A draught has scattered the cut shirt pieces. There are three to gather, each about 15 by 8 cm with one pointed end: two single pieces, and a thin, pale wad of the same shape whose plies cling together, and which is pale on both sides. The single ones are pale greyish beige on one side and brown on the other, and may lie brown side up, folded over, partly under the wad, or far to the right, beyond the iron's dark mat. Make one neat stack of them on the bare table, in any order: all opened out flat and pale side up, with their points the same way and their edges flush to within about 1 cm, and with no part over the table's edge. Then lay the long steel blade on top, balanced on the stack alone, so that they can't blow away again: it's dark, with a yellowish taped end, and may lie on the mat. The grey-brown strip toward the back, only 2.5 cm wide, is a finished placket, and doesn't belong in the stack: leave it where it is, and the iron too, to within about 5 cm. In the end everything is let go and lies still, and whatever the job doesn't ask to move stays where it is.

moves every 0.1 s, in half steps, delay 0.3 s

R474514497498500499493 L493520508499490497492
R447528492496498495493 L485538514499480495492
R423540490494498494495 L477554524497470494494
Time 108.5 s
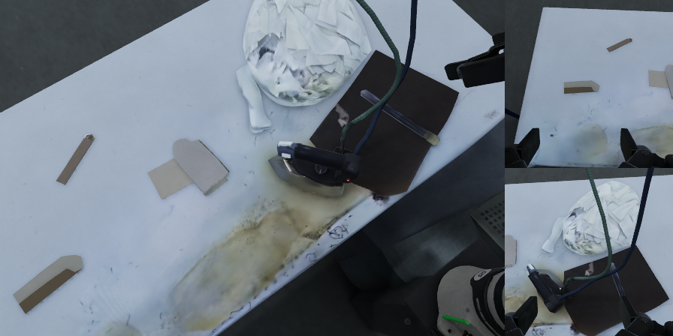C571 R576610332470586540584504555089e651565199 L426609226472587540580498560089e530564117

R430534494496500495500 L477546524496474495500
R426536496493500496494 L475550527497472494493
R423538497493500496494 L471552530498468492493
R413540494493500496495 L469558533498464492495
R429530495495502497500 L475546527499472495500
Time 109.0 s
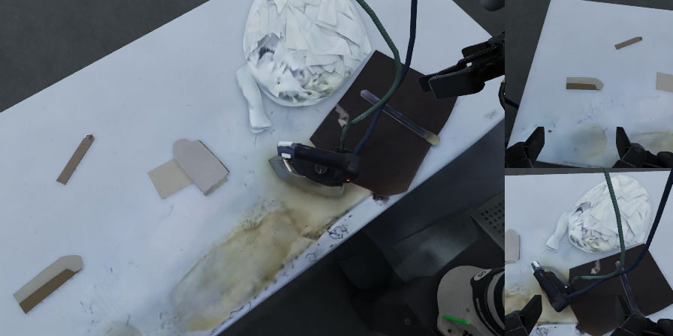C571 R569614330472588538582502557082e651561202 L424615228471589536575498566081e530560120

R426530496493502496493 L476548530499472495492
R420530498493502496494 L475550532500468493492
R410532496493500496494 L472554532501464491495
R424524500493502496500 L477544528501472494500
R422528499493502496493 L475546532500472493492
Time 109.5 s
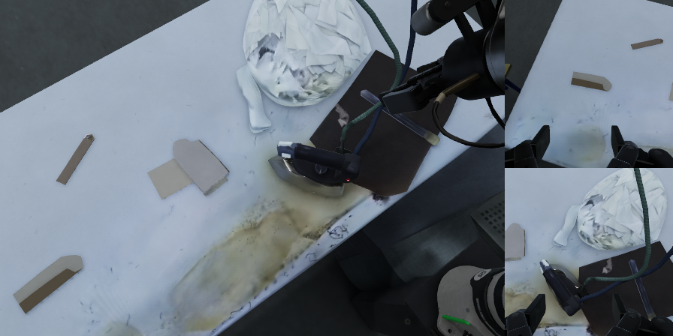C571 R556623327475590534582501558072e646552211 L420625231469591528561497579068e527552131

R417530500493502496493 L473546535500468493492
R407534497492500498500 L471550538500464493494
R421526496492500498500 L473536535500472493500
R419530497492500498494 L471540538500472493493
R413532498493502496494 L470544540500470493493
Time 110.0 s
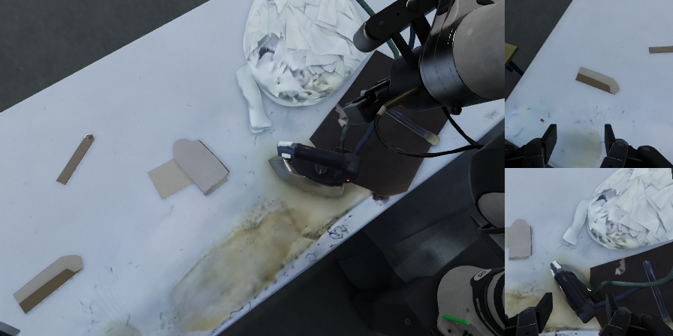C571 R545628326477592531581500558062e639545219 L417634234468592521548496588057e523546141

R404536495491502495500 L468550544500466493495
R420528498493502496500 L471540538501474494500
R418532498492502498493 L470542540500472493492
R415536499492502498493 L465546540499470495492
R407540497493500496495 L464552542499466495495
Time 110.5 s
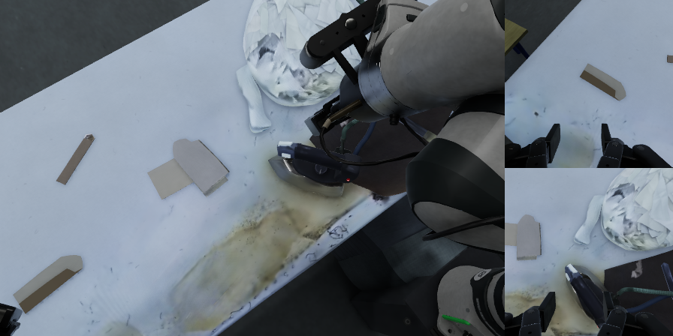C571 R531636323481594527580499560056e628539230 L414644238470594513529496596050e515540154

R422532499495500497500 L469540537500474496500
R421536500493500496494 L470544540501474494500
R423542506494500494494 L466548543505470491500
R415548506494500494500 L464554546507466492500
R412560509495500493500 L463562548508464491494
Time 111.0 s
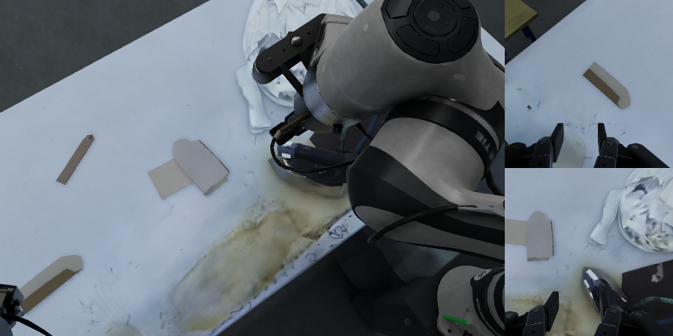C571 R518643321483596522579500561048e617536240 L410654242472596507512497599042e505537165

R410568512494500494500 L464566551509464489494
R413570514494500494500 L463566552511464490500
R417574519494502494500 L463566552512464488500
R422576522493502492500 L463566552512464488500
R423578525493500492500 L464566553512464488500
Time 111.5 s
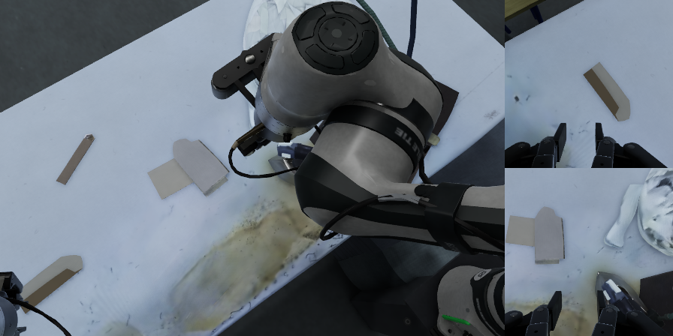C571 R506653320487598518578499563043e604536252 L406664245476597503491495599036e491536173

R426582524494500494495 L463566555512464488496
R429584526494500494495 L463566555511464490500
R432586525494500494500 L463566552511464490500
R446562522496502495500 L468548544510474492500
R447562523498502496500 L468548544510474492500
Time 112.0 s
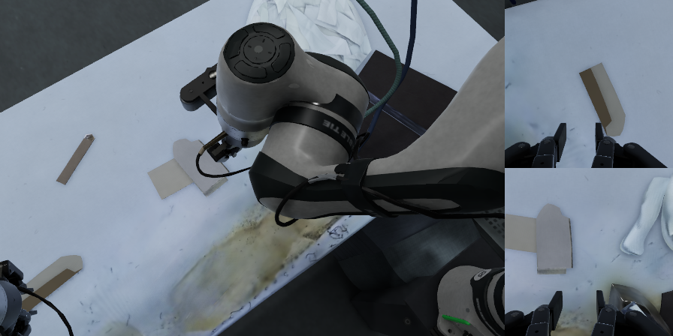C571 R495668322492599513577498564040e590541267 L402676251483598503469492595034e472538179

R448564525499502495500 L469550545508472493500
R447568527497500494500 L468550546508470493500
R454558524499500495500 L473544542507476495500
R458556524500502493500 L474540540507478495495
R465548524500502493500 L474536536506480497495
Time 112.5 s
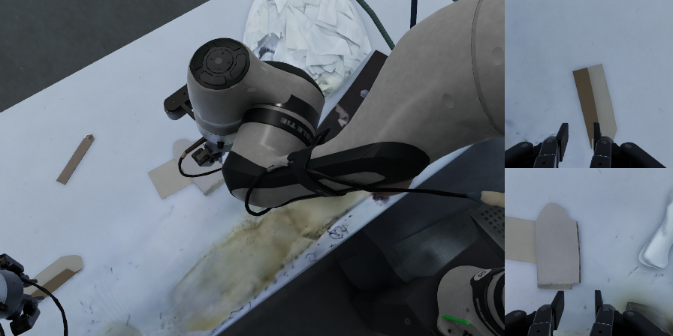C571 R487682324495600508576498565038e579548278 L397686255489599504452491587032e458544182

R469540521500502493500 L474530533505482499500
R475532520500502493500 L477524531505484499500
R480524518502502492500 L478520529504486500500
R484518519502502492500 L480516526504488500500
R486514515501502494500 L481512524503490502500
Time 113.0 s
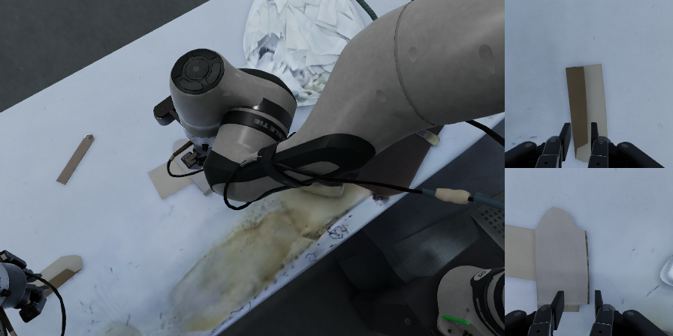C571 R481692326497600505576499566038e571556285 L395694259493600505441491580027e449549185

R489512515503502495500 L481510524503490502500
R491512516503502495500 L483510525503492502500
R491512516504500493500 L484510523503492502500
R492508514503502495500 L485508521503494502500
R495504513503502495500 L486504520503494502500
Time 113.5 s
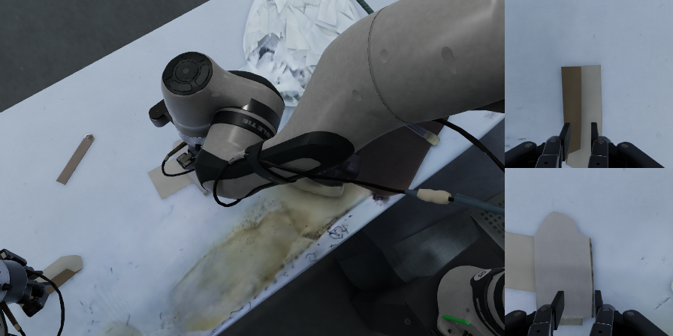C571 R478697327498600504575499566038e568561288 L394697260494600506436492576027e446551187

R498498511503502495500 L487500518
R500496512503502495500 L487498518
R501494510503502495500 L488496516
R501494510503502495500 L488496516
R500494507 L490498513
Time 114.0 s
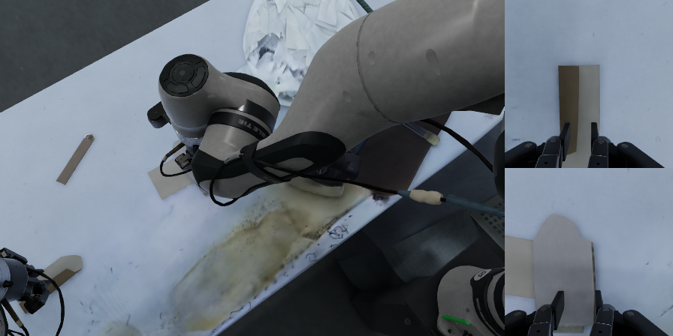C571 R477699328498600504575499566038e566563289 L393699261495600506434492575027e445553188

R500498504 L495500509
L498500503
hold
hold
hold
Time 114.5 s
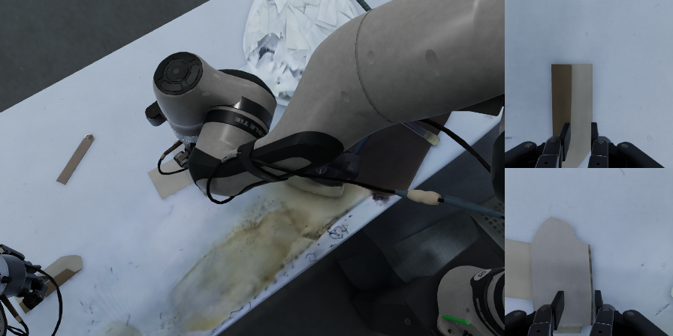C571 R477698329500600505576496565038e566563288 L392698263494600507433490574027e444553189

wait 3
R504508505499498497500 L503510490498502499500
R507516508 L506516482495502497500
R507518508498496496500 L508520479496502495500
R509522505 L510522478496500495500
R507520500498496496500 L513522482496502495500
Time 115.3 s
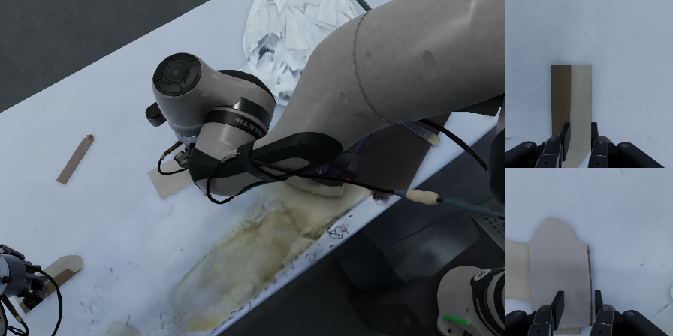C571 R477698329501600505576496565038e566563288 L392699263494600507434490574027e444553189

R507518500 L512518484496502495500
R505516499498496496500 L513516486
R506516497 L513514486
R506516497 L513514486495502497500
R506514497497496498500 L512512488
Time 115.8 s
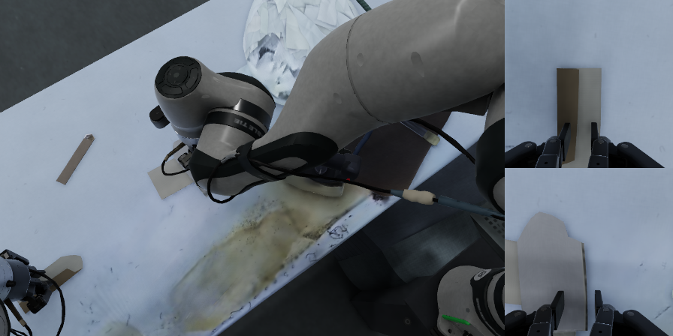C571 R478702329503600505576495565038e565565289 L392702261495600505433493574027e443554189

R504510498 L511508490
R503506499 L510506492
R503506499498496499463 L508506491497502498473
R503506499498496499463 L508506491497502498473
R504506498498496499466 L508506491497502498476
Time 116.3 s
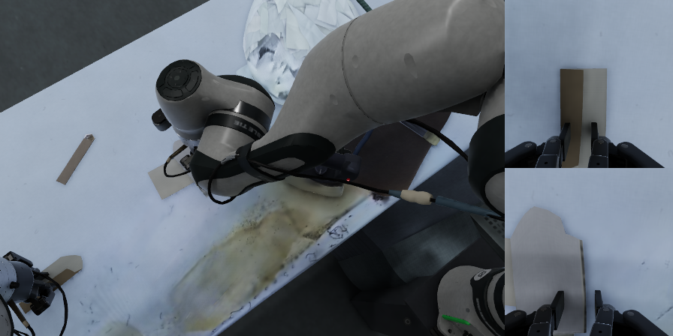C571 R480704329505600504576494565038e564566290 L393704260496600504433494574027e442555190

R505508499498496499475 L508506491497502498485
R505508499498496499485 L511508490497502498491
R502508497498498499492 L511508490497500498491
R502506497498498499492 L511506490497500498491
R502506497498498499491 L511506490
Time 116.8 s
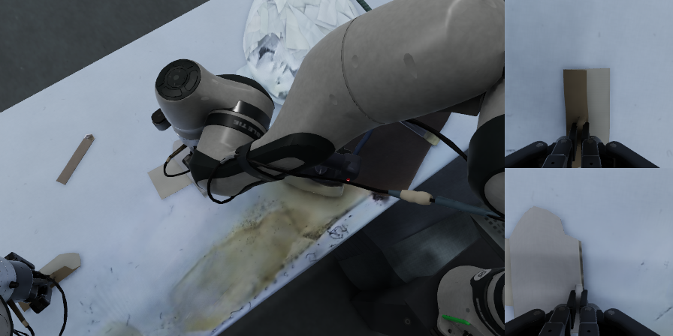C571 R479704329505600504575494565009e564566290 L393704260496600504433494574009e442555190

R502506497 L511506490
R502506497 L511506490
R502506497 L511506490
R502506497 L511506490
R502506497 L511506490
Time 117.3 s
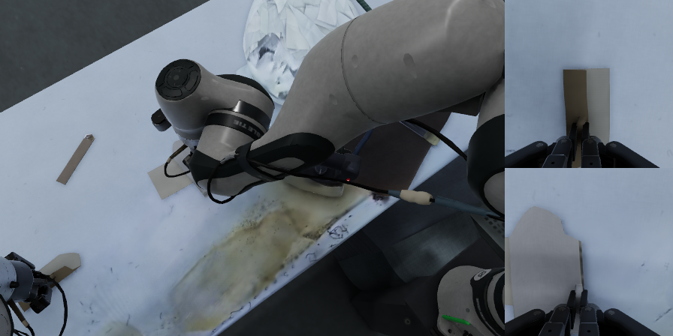C571 R480704329505600504574494567009e564566290 L393704260496600504434494574009e442555190

R502506497 L511506490
R502506497 L511506490
R502506497 L511506490
R502506497 L511506490
R502506497 L511506490
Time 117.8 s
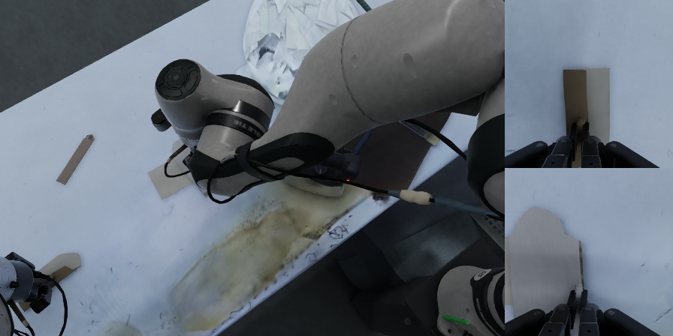C571 R480704329505600504574494567009e564566290 L393704260496600504434494574009e442555190

R502506497 L511506490
R502506497 L511506490
R502506497 L511506490
R502506497 L511506490
R502506497 L511506490
R502506497 L511506490
R502506497 L511506490
R502506497 L511506490
R502506497 L511506490
R496480491 L512502488
R489456487 L512496488
R480432479 L512492488
R469410473 L514486487
R459394467 L515482486
R455388462 L515478486
R452394458 L516474484
R450402455 L516472484
R448414465500512504491 L515468486
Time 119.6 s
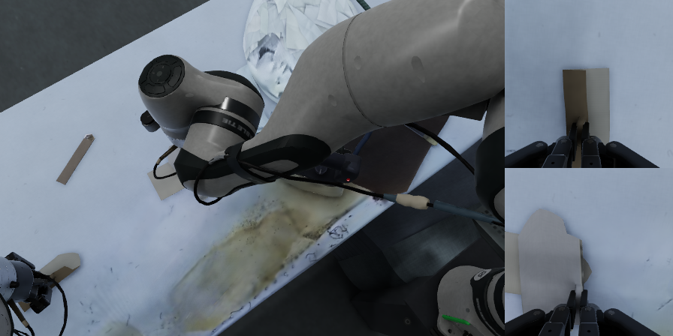C571 R476697326507600503574493567009e564565288 L393704260496600504434494575009e442555190

R447424476501518505491 L514464487
R457440491501534505491 L513462489
R468452500502548504491 L512460491
R475464506502556504491 L512460491
R477472512502560504491 L512462488
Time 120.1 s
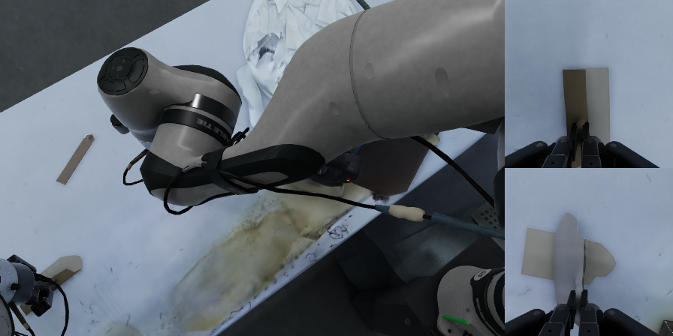C571 R468686320506600502574494567009e563562283 L394704258497600503433496574009e443554190

R476476514501560505491 L512462488
R474476513501562505491 L510464487
R471474513501562505491 L510464487
R471474513502562504491 L510466487
R469472514502562504491 L510466487
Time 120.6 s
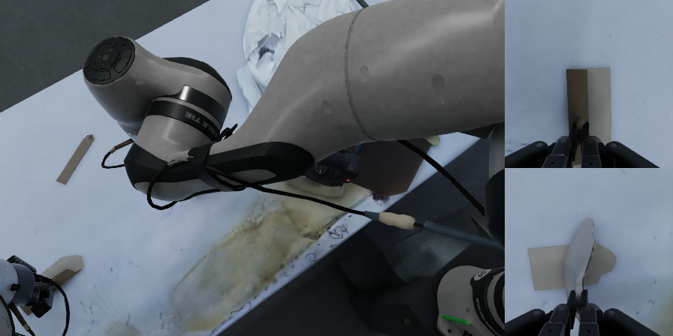C571 R464683320506600501591494541009e562563282 L395702258496600502433496574009e445553189

R469474514502562504491 L510466487
R468474516502562504491 L510466487
R468474516501562505491 L510468487
R468474516501562505491 L509468489
R468474516501562505491 L509468489
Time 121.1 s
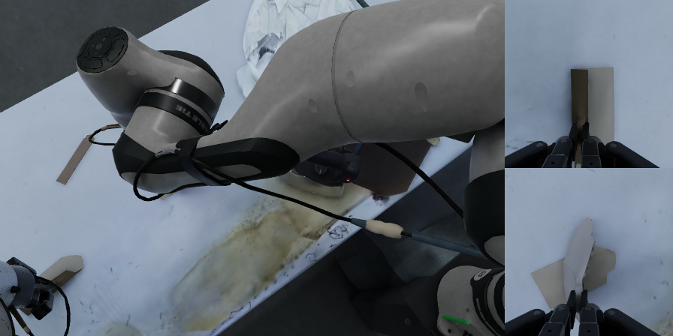C571 R461682323505600500600495507009e559565282 L396700257496600502433496574009e446552188

R468472516502562504491 L509470489
R468472516502562504491 L509470489
R468472516501562505491 L508470491
R468474516501562505491 L506470490
R469474517501564505491 L505470491
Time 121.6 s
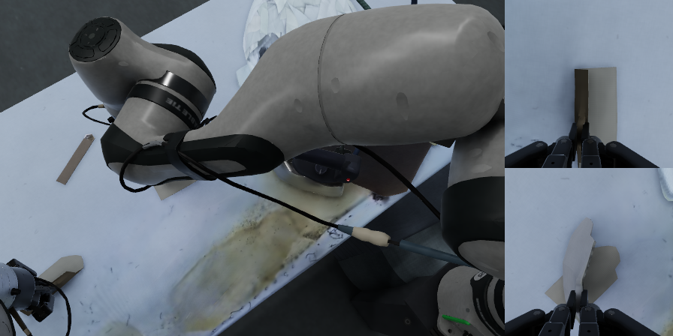C571 R458682325504600500596496473009e557568281 L397700256497600502433496574009e447551188

R469474517501564505491 L505470491
R470474515501560505491 L505472491
R470474515501556505491 L507472492
R472474512500548504491 L505474491
R474474513500546504491 L504480493
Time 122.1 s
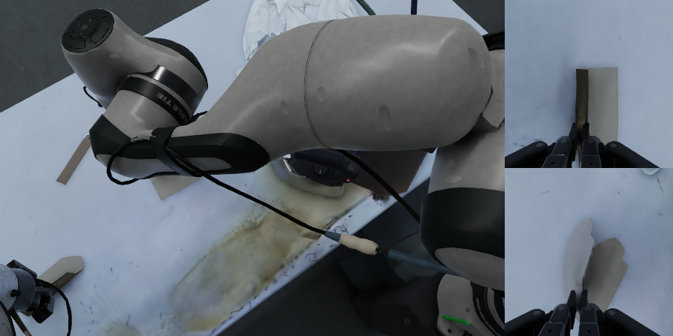C571 R454681328503600500581498442009e554570281 L398699256497600502433496574009e448550187

R474474513500548504491 L502490497
R475474511500544504491
R480474507501532503491 L501504503
R484474504501522503491 L501506503
R486476504501514503491 L498506503
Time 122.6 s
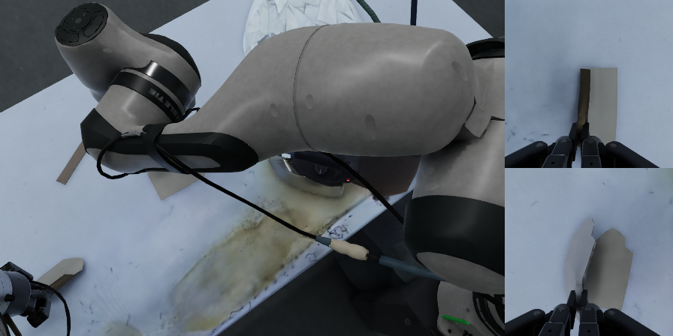C571 R451681330502600500563499423009e552573280 L398695254497600503433496574009e451548185

R489476503500512504491 L498504503
R489476503500510504491 L498504503
R489474503500510504491 L498504503
R492476502500508504491 L498504503
R496482500 L497504505
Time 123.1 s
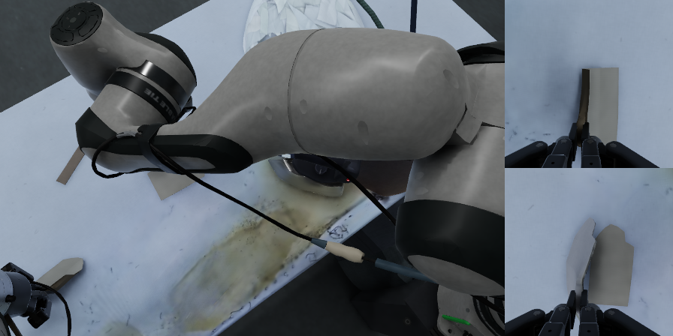C571 R450681331502600500557499418009e551574280 L399695254497600503433496574009e451548185

R501488498 L498504503
R506494497 L497504505
R506496497 L497504505
R506498497 L497504505
R506498497 L495502504
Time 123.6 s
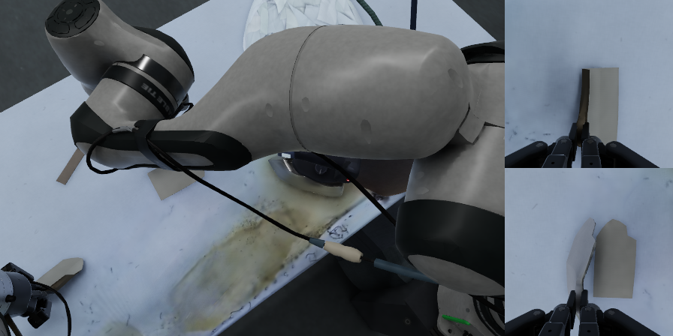C571 R448678331500600500554500416009e551574280 L399695254497600503433496574009e451548185

R506500497 L495500504
R506502497 L495500504
R505502499 L496500502
hold
hold
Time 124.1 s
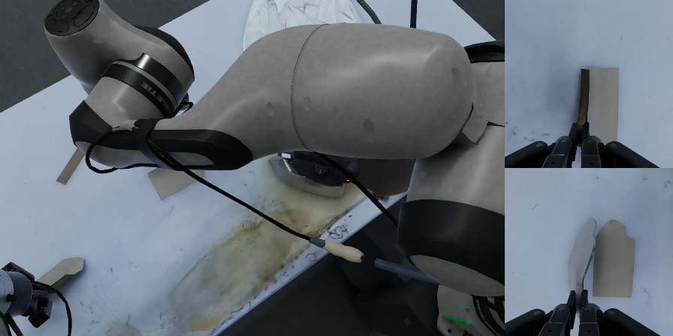C571 R449678331500600500554500416009e552573280 L399696254497600503433496574009e450548185

hold
hold
hold
hold
hold
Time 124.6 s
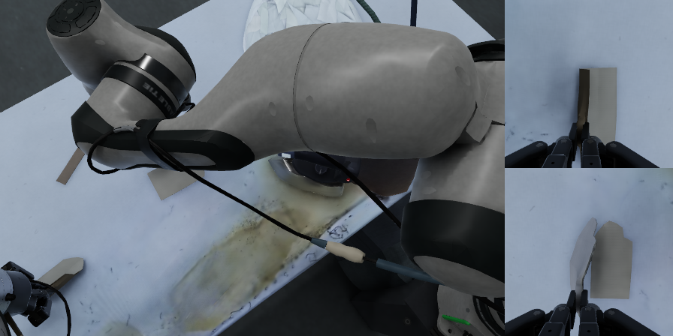C571 R449678331501600500554499416009e552573280 L398696255497600503433496574009e450548185

hold
hold
hold
hold
hold
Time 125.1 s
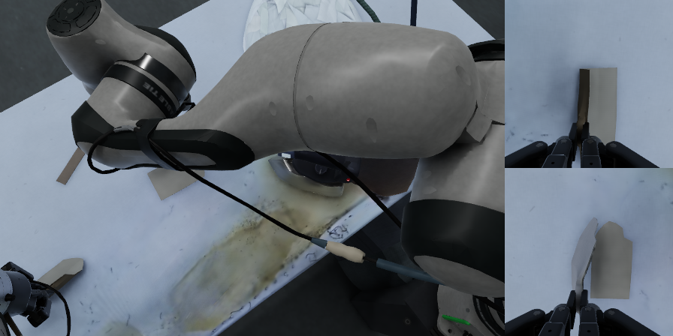C571 R449678331501600500554499416009e552573280 L398696254497600503433496574009e450548185

hold
hold
hold
hold
hold
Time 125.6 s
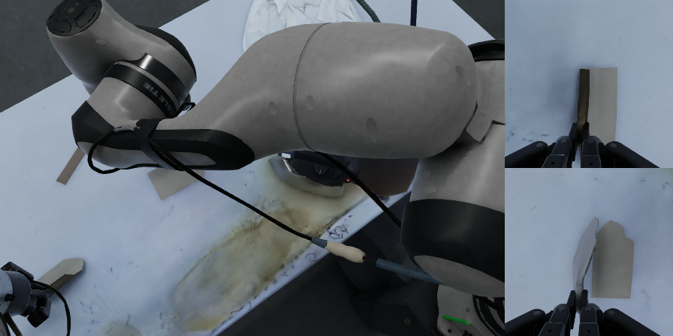C571 R449678331500600500554500416009e552573280 L398696254497600503433496574009e450548185

hold
hold
hold
hold
hold
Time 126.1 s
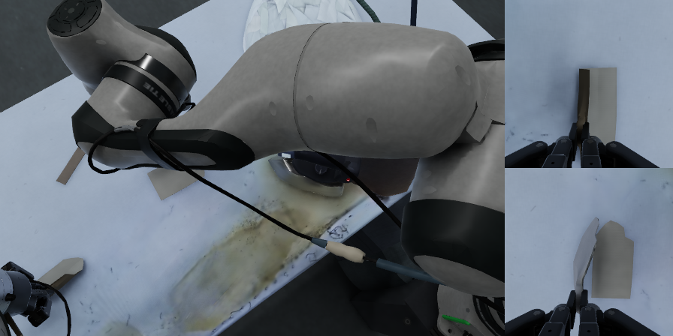C571 R449678331500600500554500416009e552573280 L398696255497600503433496574009e450548185

hold
hold
hold
hold
hold
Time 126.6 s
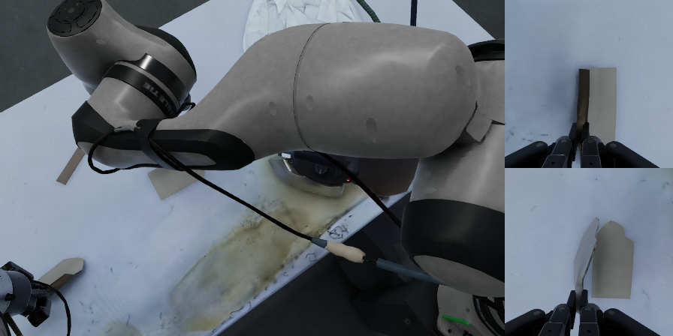C571 R449678331500600500554500416009e552573280 L398696255497600503433496574009e450548185

hold
hold
hold
hold
hold
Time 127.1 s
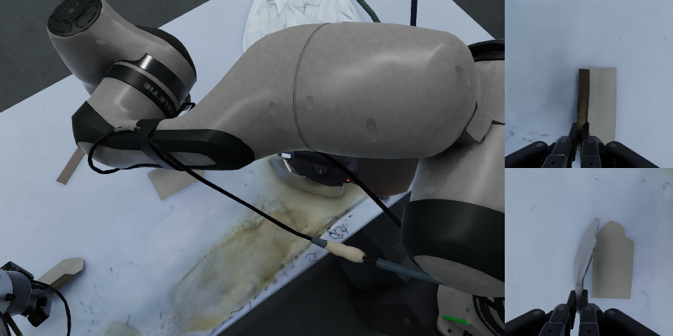C571 R449678331500600500554500416009e552573280 L398696255497600503433496574009e450548185

hold
hold
hold
hold
hold
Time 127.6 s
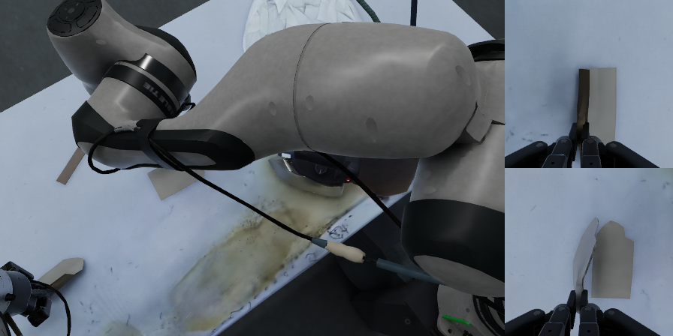C571 R449678331500600500554500416009e552573280 L398696255497600503433496574009e450548185

hold
hold
hold
hold
hold
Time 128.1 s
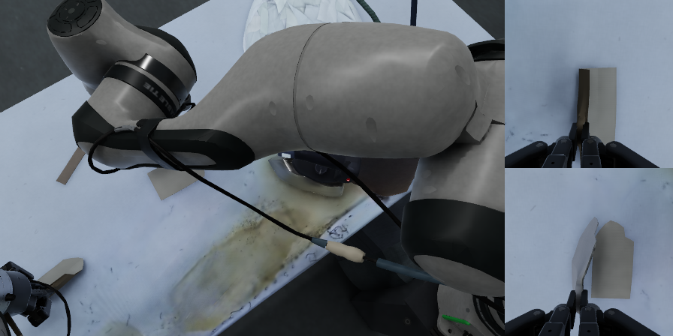C571 R449678331500600500554500416009e552573280 L398696255497600503433496574009e450548185

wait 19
R512514479500504500491 L502504497
R523530456500508500491 L506508494
R532540445501508498491 L509510489
R540542440499508497491 L512512488
R543532442499506497491 L512512488
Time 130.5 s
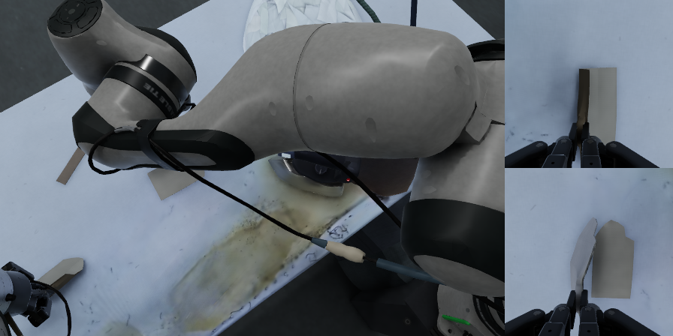C571 R449679330500600500554500416009e552573280 L398696254497600503433496574009e450548185

R546524446501506498491 L509510489498498499491
R547522451501506498491 L509508489
R547524451501508498491 L508506491497498498491
R545528455501508498491 L510506492
R544532456501508498491 L511506490497496498491
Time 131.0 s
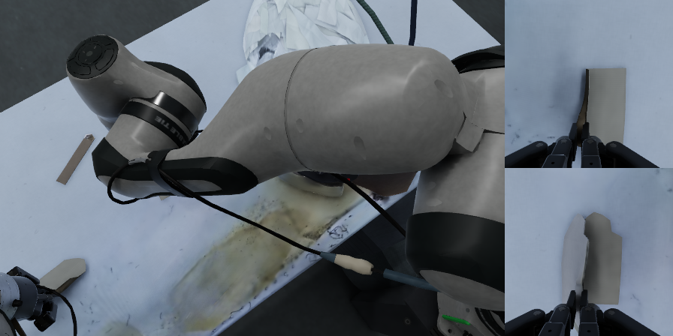C571 R452688322500600500554500416009e552572277 L400698252498600503433496574009e450548185

R541532461500506500491 L511506490497496498491
R537528468500506500491 L512508488497496498491
R532522473500506500491 L512508488495494497491
R526508478501508498491 L512508488495496497491
R523506481501508498491 L513508486495496497491
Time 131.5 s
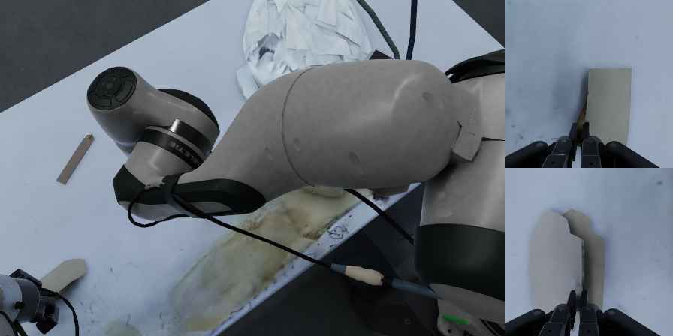C571 R456696316500600499554500416009e552570276 L401699251498600502433497574009e450548185

R519504483501508498491 L513508486495496497491
R520508486503506499491 L514510485495496497491
R520510486502506501491 L514510485496496495491
R520514486501506498491 L514510485496496495491
R520514486501506498491 L513510486496496495491
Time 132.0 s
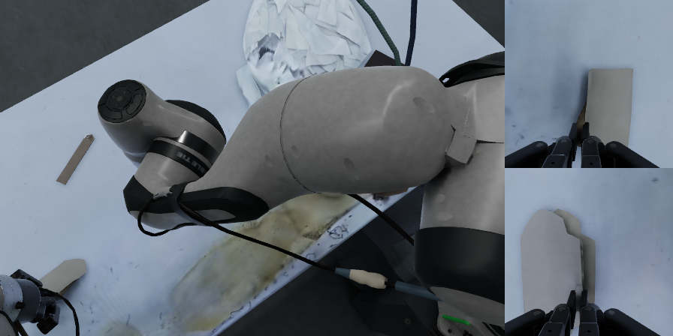C571 R458700314500600499554499416009e552570275 L401699251498600502433497574009e450548185

R516508488501506498491 L511508490496496495491
R512506491501506498491 L507504495497496498491
R511502493501506498491 L504502498
R511502493500506500491 L504502498
R511500493502506501491 L504502498
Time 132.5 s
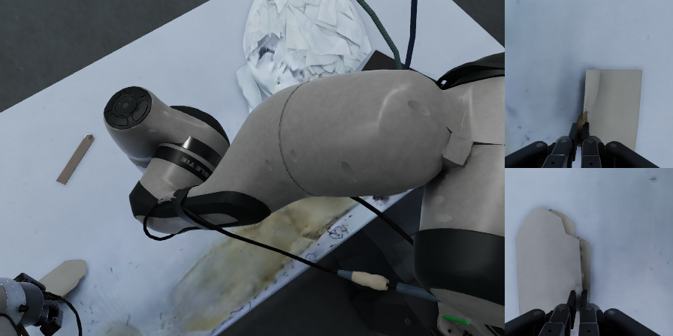C571 R459702313500600499554499416009e552571275 L403700249499600501433499574009e450548185

R511500493502506501491
R511500493501506498491
R510496494
R508492498
R506490501
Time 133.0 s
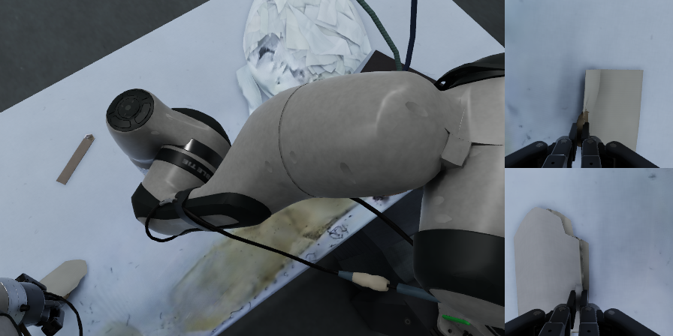C571 R459703313500600499553500415009e551570275 L403700249499600500431499573009e450548186

R506492501
R504494500
R504498500 L496498502
L496498502
L498498503
